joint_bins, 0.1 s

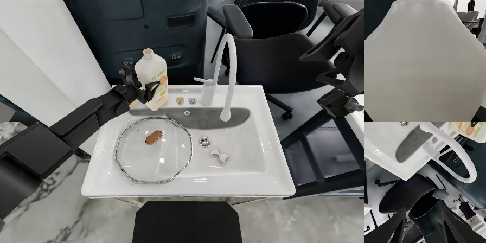R joints -110 61 100 -133 -32 58 49, 455 -215 365, 59 15 -80, 46 75 48, 49. L joints 29 -32 -47 69 39 -16 11, 665 142 127, 76 -65 -8, -65 -76 -1, 60. Torso joints 34. Base. Camera 217 26 568, 51 0 -86, 0 -100 0

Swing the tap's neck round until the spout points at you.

128 128 128 128 128 128 128 128 128 129 128 127 128 129 127 50 128 128 128 128
